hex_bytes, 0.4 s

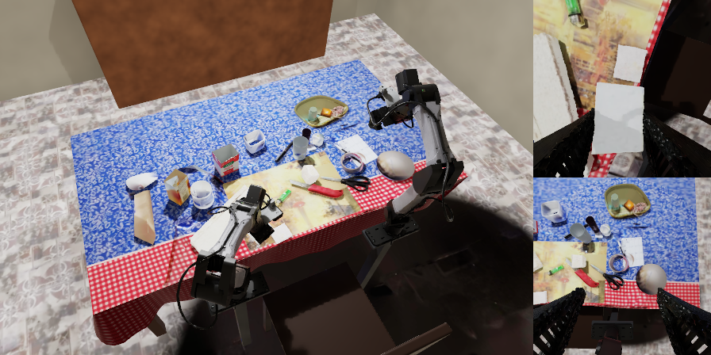R 414 910 923, -19 88 44, 92 1 39, 93. L -13 1139 608, 23 95 24, 64 4 -77, 58. Camera 1233, 0 80 60, 100 0 0

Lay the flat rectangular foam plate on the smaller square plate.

80080080080080080000186780D8A87D27F18436DD
